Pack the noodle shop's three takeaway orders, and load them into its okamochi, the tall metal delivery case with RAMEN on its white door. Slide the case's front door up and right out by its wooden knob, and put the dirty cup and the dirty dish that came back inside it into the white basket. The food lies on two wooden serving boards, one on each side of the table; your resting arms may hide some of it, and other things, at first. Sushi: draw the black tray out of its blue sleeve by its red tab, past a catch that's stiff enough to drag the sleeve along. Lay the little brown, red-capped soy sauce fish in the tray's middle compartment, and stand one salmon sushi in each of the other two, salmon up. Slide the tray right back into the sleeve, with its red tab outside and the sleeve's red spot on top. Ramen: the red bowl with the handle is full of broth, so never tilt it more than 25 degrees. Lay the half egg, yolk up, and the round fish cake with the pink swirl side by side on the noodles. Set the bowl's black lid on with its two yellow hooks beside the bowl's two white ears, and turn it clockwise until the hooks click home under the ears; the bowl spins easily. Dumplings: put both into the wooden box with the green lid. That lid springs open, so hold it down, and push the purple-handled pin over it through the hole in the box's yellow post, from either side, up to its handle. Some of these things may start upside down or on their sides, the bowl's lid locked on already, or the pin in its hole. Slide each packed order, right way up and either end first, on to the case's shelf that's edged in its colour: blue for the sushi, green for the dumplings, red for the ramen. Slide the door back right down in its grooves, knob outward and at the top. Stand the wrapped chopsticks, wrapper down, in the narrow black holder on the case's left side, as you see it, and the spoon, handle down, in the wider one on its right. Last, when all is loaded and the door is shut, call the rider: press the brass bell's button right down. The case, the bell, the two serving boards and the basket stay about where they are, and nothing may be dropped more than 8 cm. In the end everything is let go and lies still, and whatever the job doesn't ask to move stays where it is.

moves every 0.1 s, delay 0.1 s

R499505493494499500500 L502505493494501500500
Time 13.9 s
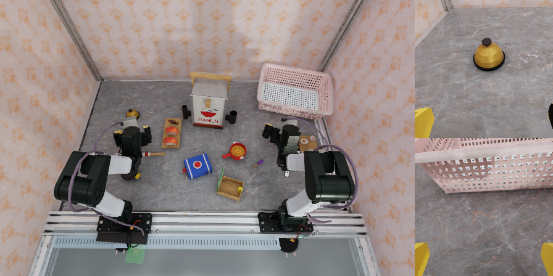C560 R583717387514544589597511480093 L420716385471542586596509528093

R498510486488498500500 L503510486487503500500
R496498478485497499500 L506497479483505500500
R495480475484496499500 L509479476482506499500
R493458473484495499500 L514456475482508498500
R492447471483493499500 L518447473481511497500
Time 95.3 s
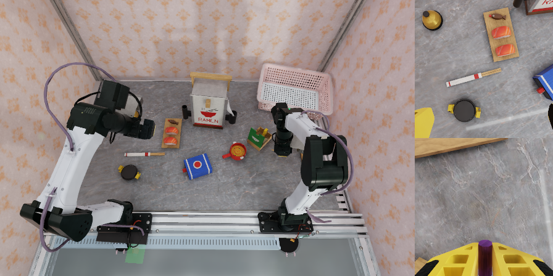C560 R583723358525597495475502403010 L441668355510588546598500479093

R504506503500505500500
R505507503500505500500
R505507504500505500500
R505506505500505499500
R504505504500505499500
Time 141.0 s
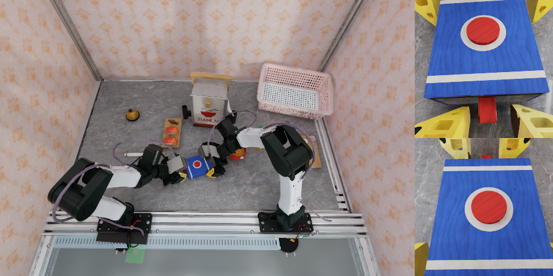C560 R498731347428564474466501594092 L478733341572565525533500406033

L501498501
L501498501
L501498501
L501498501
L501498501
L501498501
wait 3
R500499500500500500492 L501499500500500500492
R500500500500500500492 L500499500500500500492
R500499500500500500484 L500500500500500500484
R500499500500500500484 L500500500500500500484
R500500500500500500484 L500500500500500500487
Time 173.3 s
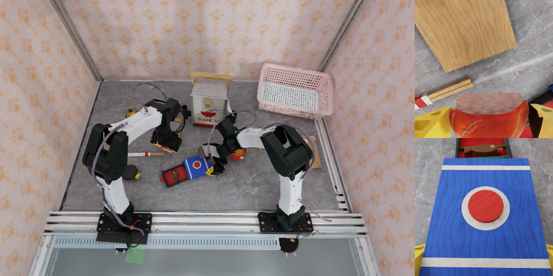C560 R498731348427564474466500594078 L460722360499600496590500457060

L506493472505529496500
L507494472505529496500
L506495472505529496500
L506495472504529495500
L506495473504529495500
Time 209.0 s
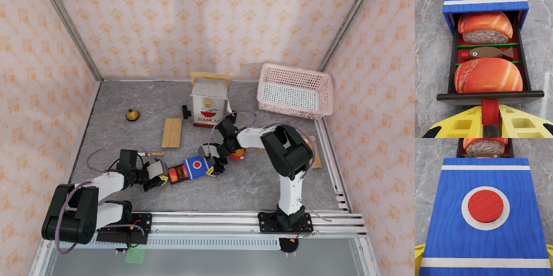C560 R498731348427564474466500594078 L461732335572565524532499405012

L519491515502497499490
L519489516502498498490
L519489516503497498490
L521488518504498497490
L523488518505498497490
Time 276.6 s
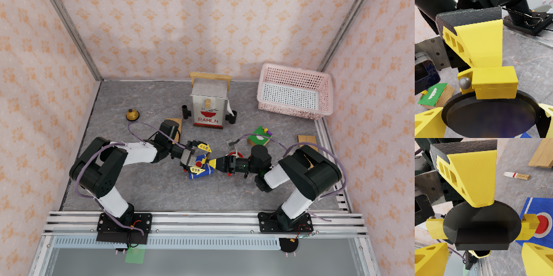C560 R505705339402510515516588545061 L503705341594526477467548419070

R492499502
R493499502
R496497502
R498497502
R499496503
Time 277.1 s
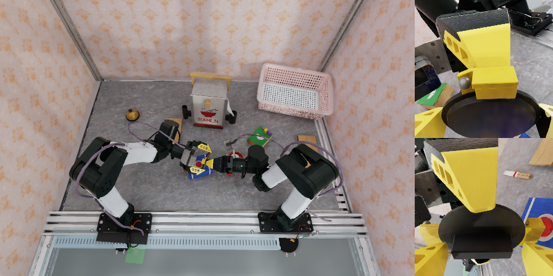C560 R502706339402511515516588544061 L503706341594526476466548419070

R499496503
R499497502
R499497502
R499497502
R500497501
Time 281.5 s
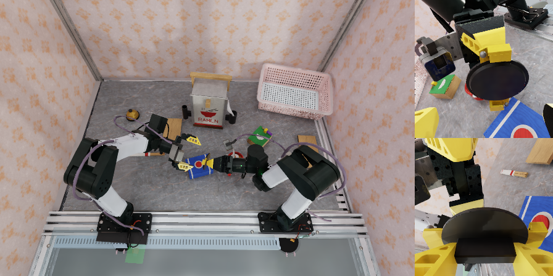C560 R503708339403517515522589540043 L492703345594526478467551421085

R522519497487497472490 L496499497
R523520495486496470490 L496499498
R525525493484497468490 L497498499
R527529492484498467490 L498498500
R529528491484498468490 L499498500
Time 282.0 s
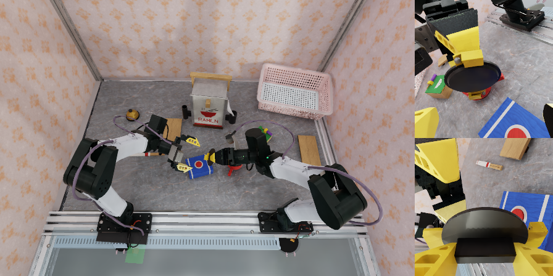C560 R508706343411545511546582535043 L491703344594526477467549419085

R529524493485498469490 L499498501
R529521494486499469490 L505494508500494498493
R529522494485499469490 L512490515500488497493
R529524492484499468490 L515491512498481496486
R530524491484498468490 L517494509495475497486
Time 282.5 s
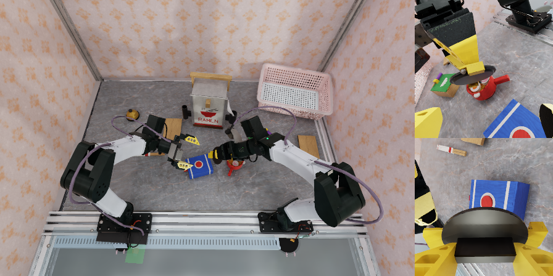C560 R515705346430571506569566528043 L492700345596524484474548416074

R530522491484498468490 L519498505492472497486
R530520491484498468490 L519496507492469496486
R530519491483498468490 L517495510493466495486
R530518489483498468490 L514494512493465494486
R530517487483498468490 L513493513494464493486
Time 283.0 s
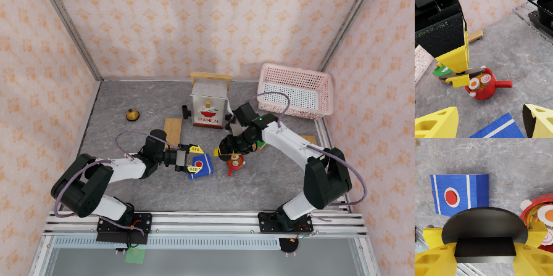C560 R521707351455589499587544522043 L499704340596526506497535406047

R531516486483498468490 L511492514495463492490
R531514486483498468490 L510494513495463492500
R532513487483499468490 L507494514495462491500
R530515489483499468490 L506494514495462491500
R528517491483499468490 L504496514494462490500
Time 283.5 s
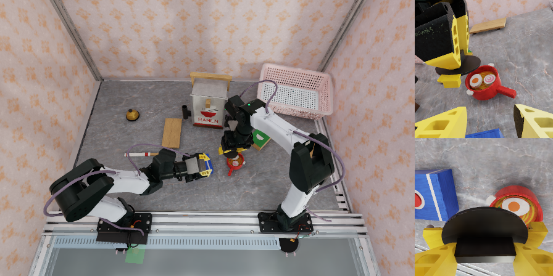C560 R526708354483598490596519520043 L507705336591527532525526407038

R522524489485499475490 L503502513494462490500
R518530485486500481490 L502508512493462491500
R517524481488501486490 L502510510493462491500
R515518480489501489490 L503507511494462489500
R514516480489501490490 L505505512495462488500
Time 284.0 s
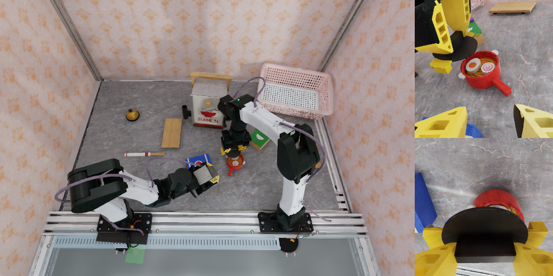C560 R528712356496599486598507520043 L512715333576535555552517417038

R514516480489501490490 L505508510495463488500
R513515480489501490490 L504511507495463489500
R513515480489501490490 L501517505495464491500
R512513481489500491490 L494515506497471494500
R510508485492500493490 L492516505498473496500
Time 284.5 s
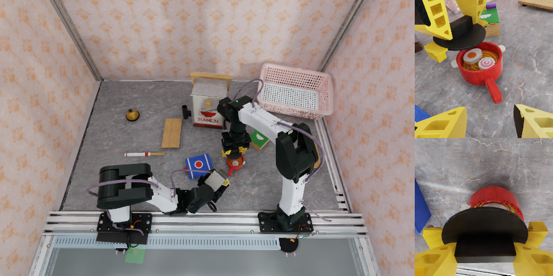C560 R530715353501598481598503520043 L519720331558537573576507435038

R507502491495500496490 L492515504498475496500
R504499495 L498515501499477496500
R502499498 L495513501500481497500
L493511501501484498500
L493508501502487499500
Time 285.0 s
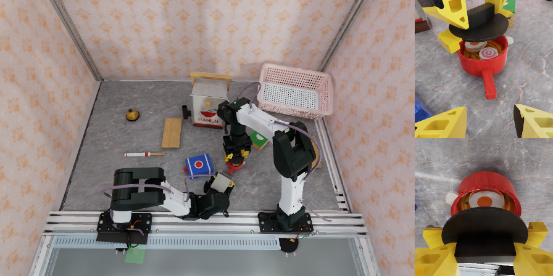C560 R532716351505597476598500519043 L521724331546541579586502450038

L497506500503489498500
L499505500504490498500
L499506500504491498500
L499505500504491498500
L497504500504492498500
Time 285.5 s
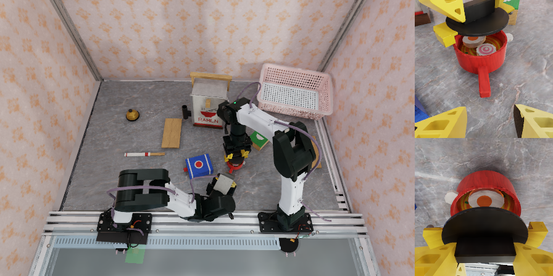C560 R532716351505597476598500519043 L523725330543542580588500453038

L495503501504492499500
L493503502505493499500
L493503502505493499500
L493503502505493499500
L493503502505493499500
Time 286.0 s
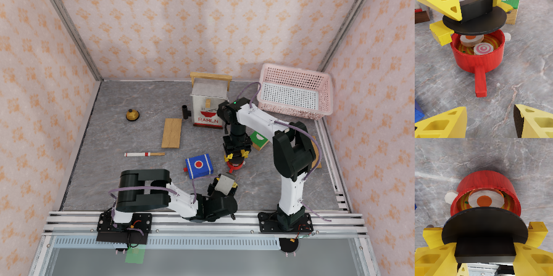C560 R532716351505597476598500519043 L524726330541542581589499455038

L494501502505494499500
L496497503504495498500
L498495503504496498500
L500495503502497497500
L501496501501499498500
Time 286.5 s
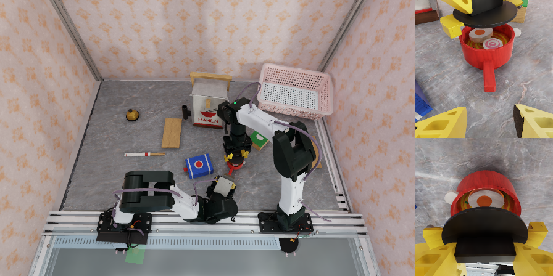C560 R532716351505597476598500519043 L522727330537539584591502459038

L502497500
L502498500
L502499500
hold
hold
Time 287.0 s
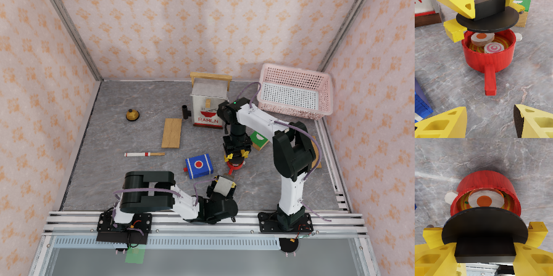C560 R532716351505597476598500519043 L522726331537538585592500460038

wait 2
R499504502502500501490 L505501506500502499500
R498509504503501501490 L510503513
R499514502502501500490 L512507519
R501517501 L511510522
R502516500 L507510518
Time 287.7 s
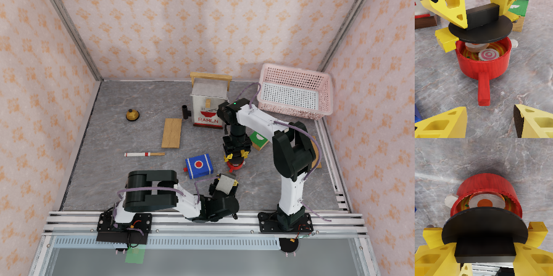C560 R532718351505597477598500519043 L525727334538537585592499460038

R501512501 L506509515499502502500
R500507502 L506508512
R500506503 L505508512
R500505502 L503509511
R501504501 L501508507
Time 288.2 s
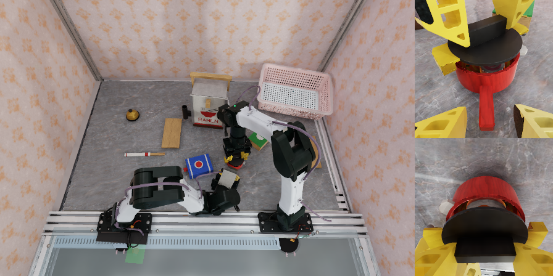C560 R532720351504597477598500519043 L527729339538537585592499460038

R500502501 L501506504
L501504503
L501504503
R500502501 L500504503
R500504501 L500504503
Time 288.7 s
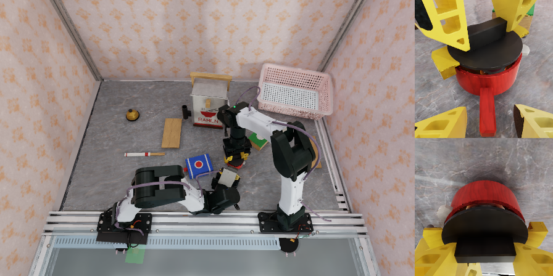C560 R532721351505597478598500519043 L527729340538537585591499459038

R500506500 L500504502
R500508499 L500504501
R500507499 L500502500
R500505499
R500502500
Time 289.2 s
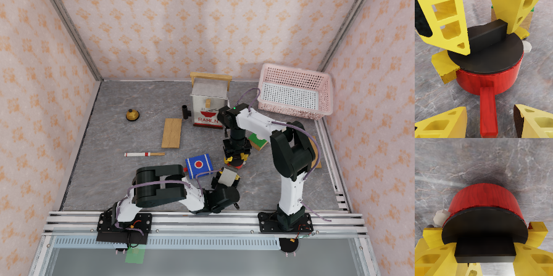C560 R532722351504597478598500519043 L527731340539538584591500458038

R500502500
R500502500
R500503500
R500502500
R500502500
R499502500
R499502500
R500502500
R500502501
R500502500
R499502500 L500500500500499500462
R499502500 L500500500500499500462
L500500500500499500485
L500500500500499500489
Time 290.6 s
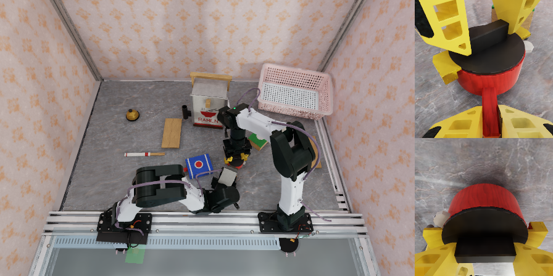C560 R532723351505597478598500519043 L527731340539538584591500458012

L500500500500499500489
L500500500500499500489
R499502501500505500490
R498503502500511500490
R497504502500518500490
R496505501499522501490
R497505501499525501490
R497505501500526501490
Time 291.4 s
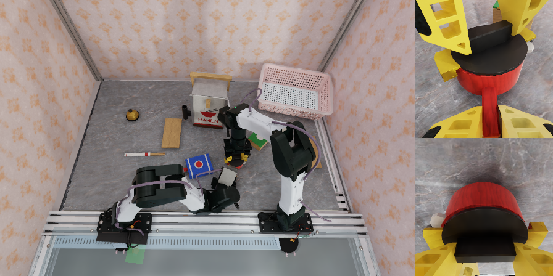C560 R532723350502597476600499504043 L527731340538538584591500459012

R496504501500527501490
R497504501500528501490
R496504501500529501490
R497504502500529501490
R497504502500528501490
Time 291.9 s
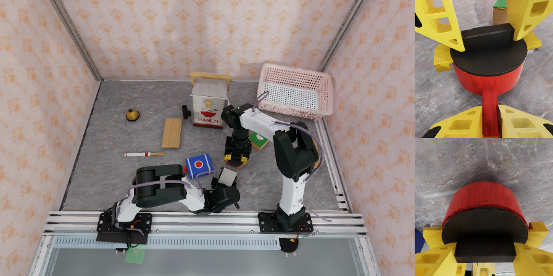C560 R532723351495597477597499476043 L527731340538538584591500459012

R497504501500528500490
R498504501500524500490
R500504500500521500490
R500504500500514500490
R500504499500511500490
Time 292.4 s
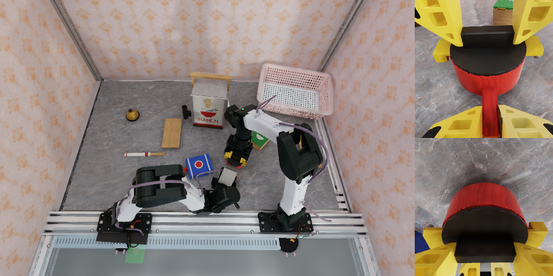C560 R532723351490597479590500457043 L527731340538538584591500459012

R499504499499510499490
R500504499499510499490
R500504499499510499490
R500504499499510499490
R500504499499510499490
R499504499499510499490
R500504499499510499490
R500504499499510499490
R500504499499510499490
R499504499499510499490
R499504499499510499490
R500504499499507499490
R500503499499505499490 L500499500
R500502499500504499490
R499501499500502499490
R499501499500502500519
R499501500500503500519
R499500500500503500513
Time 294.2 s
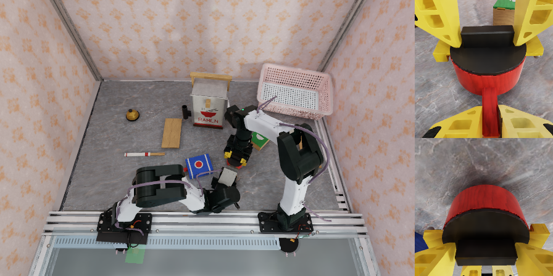C560 R532723351490597479590500456060 L527731340538538584591499459012

hold
R499499501
R499499501
R501494499499501499500
R504488497498501499500
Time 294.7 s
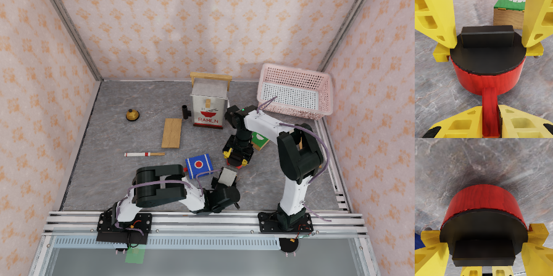C560 R532723351490597479589499455061 L527731340538538584591499459012

R505478499
R505467500
R503461503500500500500 L500500500500500500516
R503459504 L500499500500500500516
R506468499 L497498496500499501514
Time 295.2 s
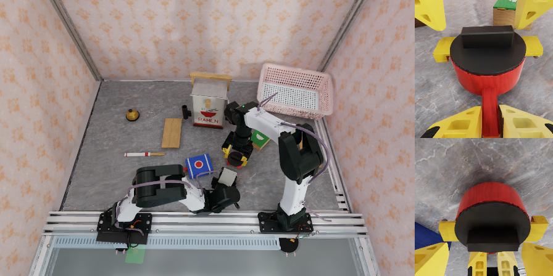C560 R530718354489598482589502454061 L527730340538538584591500459026

R507475495 L494496492
R509482491497500498500 L490488487
R508483492 L487480482499499503500
R507484493 L487474480499500502500
R507483493 L487475482499499501500
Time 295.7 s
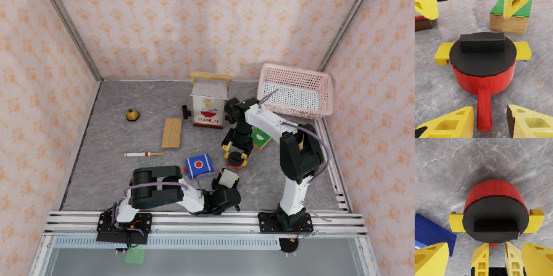C560 R530716354489598481589501454061 L528724337540537584591498458027

R507484494 L485489489499499503500
R505486495 L484502493499498505500
R504490495 L484507496499498506500
R503492496 L486506497499498505500
R501494498 L487505497499499505500
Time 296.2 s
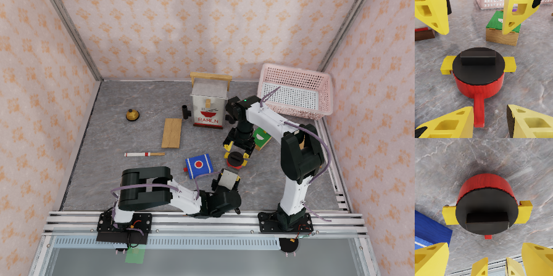C560 R532713352490597479588499453061 L527720335540536584591497458027

R500497500 L488505496499499505500
L490503497499499504500
R499501502 L494500498
R499501502 L496500500
L498501500
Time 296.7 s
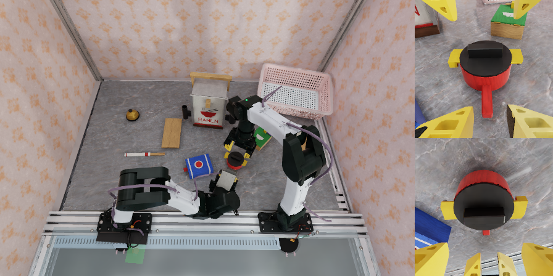C560 R532712352490597479588499453061 L524721334538538584591500459027

L494504500498504505510
L490506501495509509510
L478504503492514514505
L471501506490517517500
L476501506491515514500
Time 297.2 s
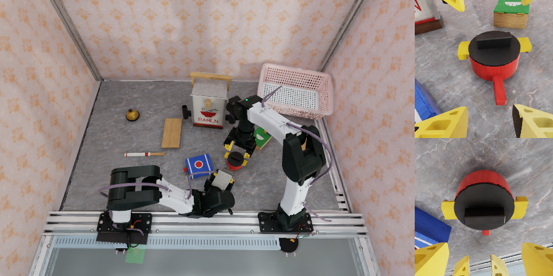C560 R532711352490597479589499454061 L517721335540546579588506453036

L476502504491516515500
L473506501490518516500
L472507502490517516500
L470502503489518516500
L470501501488520516500
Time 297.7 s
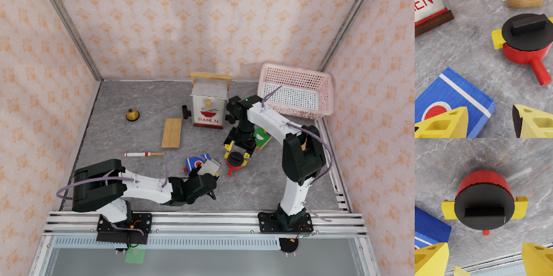C560 R532711352490597479589499454061 L504718339542559570580513441036

L471504499489519515500
L469503498488521516500
L468503498487523517500
L473503498488521515500
L475497499488522514500
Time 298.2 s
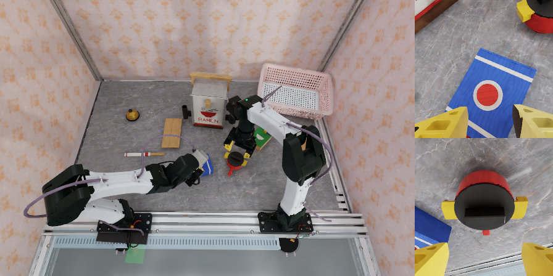C560 R532711352490597479589499454061 L488716343538573556568519429036

L477492500488524513500
L482488503490521509500
L480488504491522508500
L477491503490523509500
L481493504491520507500
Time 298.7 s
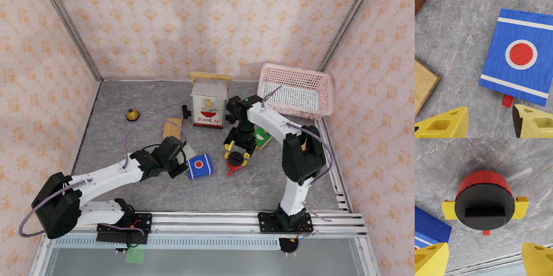C560 R532711352490597480589499454061 L474715346532585541553520417036

L480495505491521507500
L478499505490522508500
L480501506491519508500
L477503507490519508500
L475504507489520509500
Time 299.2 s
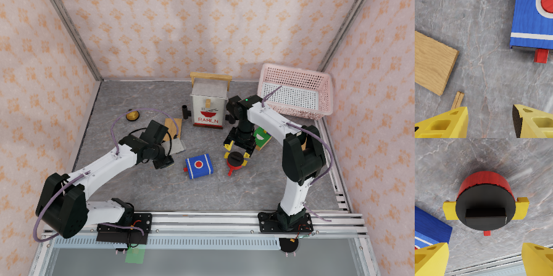C560 R532712353490597480589500454061 L462714350525592529538519409036

L477503508490518507500
L475504508489519508500
L473504508489519508500
L475505508489517507500
L473505509489517508500
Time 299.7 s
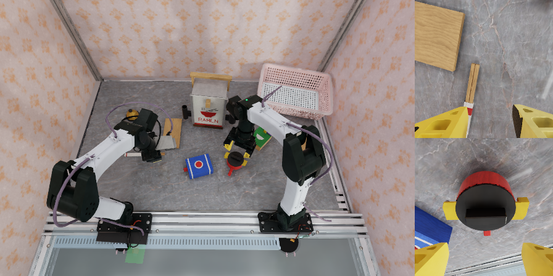C560 R532712353490597480589500454061 L448716356514598517522514404036

L469505511489517509500
L471505511490515509500
L473508511491513507500
L478510508491512506500
L480510509492510505500
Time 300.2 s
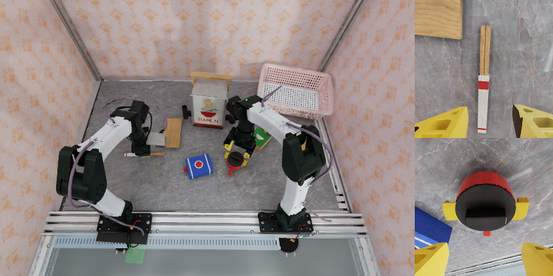C560 R532712353490597480589499454061 L437718360503600508508508401036

L483510509493508504500
L487508507494507502500
L493509504494505500500
L497510502495503499500
L500512501495502498500
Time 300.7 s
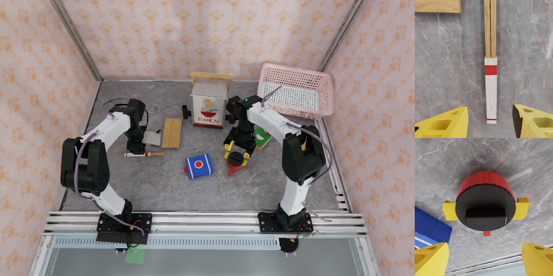C560 R532712353490597480589499454061 L432720363497600505503505400036

L500513501495501497500
L500516501495501497500
L500517501495501497500
L501515501496501497500
L501513501497501496500
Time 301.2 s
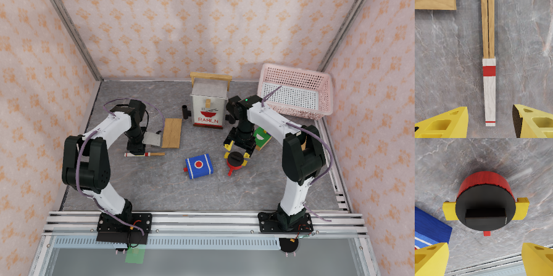C560 R532712353490597480589499454061 L432722363497600503503503400036

L501511501497501496500
L501511501497501497500
L502510501497501497500
L502510501497501497500
L501509500497501497500
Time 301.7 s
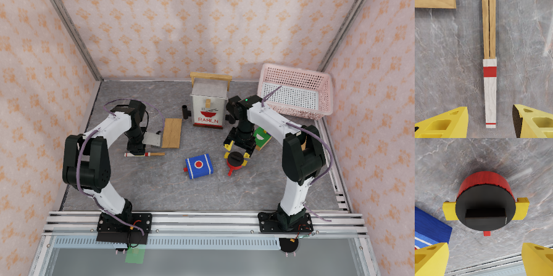C560 R532712353490597480589499454061 L431724363497600502503502400036

L502506500498501497500
L503502500499501497500
L504501500
L503500500
hold
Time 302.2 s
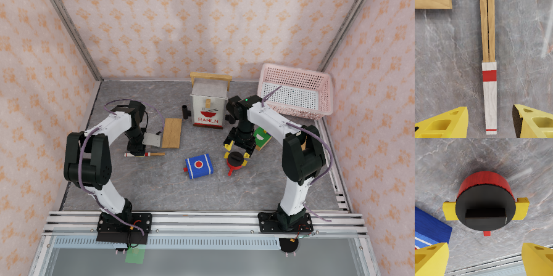C560 R532712353490597480589499454061 L432725363499600500502500400036

hold
hold
hold
L502505503502500500500
L504512506503501500500
L504518505
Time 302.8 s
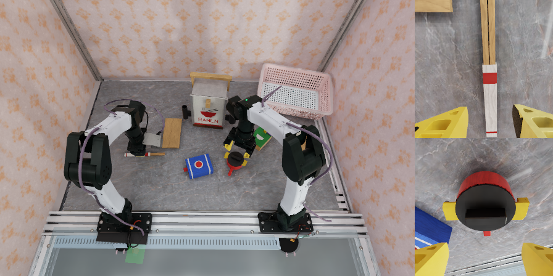C560 R532712353490597480589499454061 L432726364500600501502501400036

L503521502
L501518501
L502513502
L502510501
L501510499500500500500
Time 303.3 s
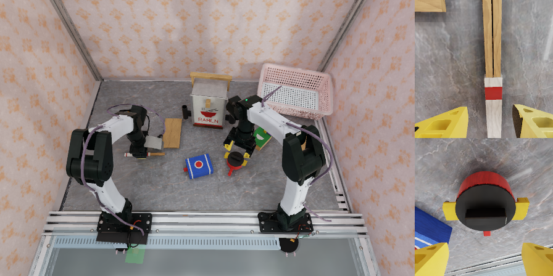C560 R532712353490597480589499454061 L432732364500600502502502400036

L501510497
L501511496
L501511495499500500500
L501508496
L502505498
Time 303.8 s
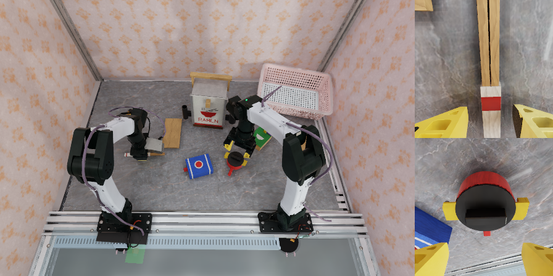C560 R532712353490597480589500454061 L432735363500600501502501400036

L502503499
L502502499
L501502498
L501502498
L501502498
L501501498
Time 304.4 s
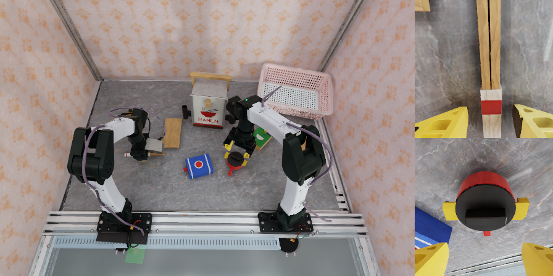C560 R532712353490597480589500454061 L432736363500600501502501400036

hold
hold
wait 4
L500500500500500501495
L500500500500500501495
L500500500500500500490
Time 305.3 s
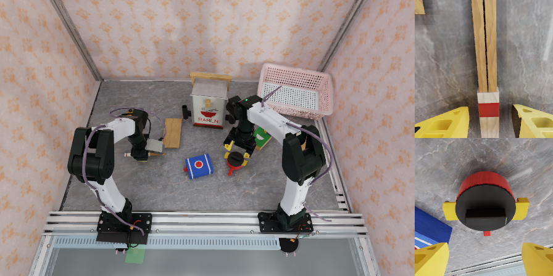C560 R532712353490597480589500454061 L432736362500600500502500400032

L499500500500499500490
L498500500500499501490
L498500500500499501490
L499500500500500500490
L499500500500500500491
